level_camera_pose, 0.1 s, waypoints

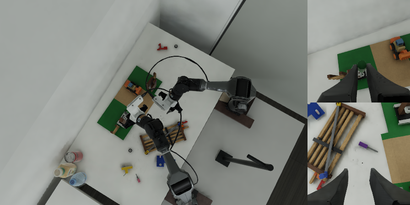R 67 1301 183, -31 86 -40, -72 6 69, 31. L -125 1199 154, -58 72 38, 70 19 69, 12. Camera 1440, 0 99 17, 100 0 0
R517825296469586460428506569031 L469800289442572538570519569012

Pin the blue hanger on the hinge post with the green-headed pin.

R515824285474583452418507556031 L466798286442572539563509577000
